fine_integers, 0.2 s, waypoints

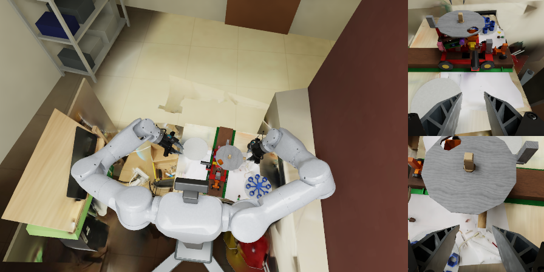R 395 -256 164, 2 41 -91, 100 -2 1, 42. L 369 109 191, -6 -71 -70, -100 9 0, 28. Camera -155 -47 1355, 48 3 -88, 10 -99 2
39470,-25567,16387,-20142,-19694,-4397,4155,36899,10882,19086,16717,-18219,6976,2792

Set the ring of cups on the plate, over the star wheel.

38738,-26003,16330,-20089,-19818,-4287,4182,36880,10876,19067,16712,-18237,6984,2835
